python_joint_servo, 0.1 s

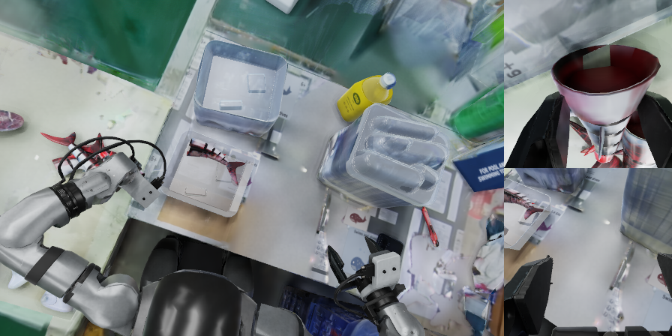R joints 37 -61 -97 -34 70 82 52, 167 -280 212, 74 33 -59, 37 -93 -5, 80. L joints -105 84 -115 -21 0 12 -60, 248 223 23, 7 12 -99, -83 55 0, 48. Camera 151 30 843, 21 -13 -97, 16 -97 16
right.servo_j([0.641, -1.070, -1.689, -0.593, 1.230, 1.430, 0.907])
right.gripper.move(0.080)
left.servo_j([-1.838, 1.473, -2.011, -0.373, 0.003, 0.207, -1.049])
left.gripper.move(0.048)

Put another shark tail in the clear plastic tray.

left.servo_j([-1.838, 1.473, -2.011, -0.373, 0.005, 0.204, -1.048])
left.gripper.move(0.004)
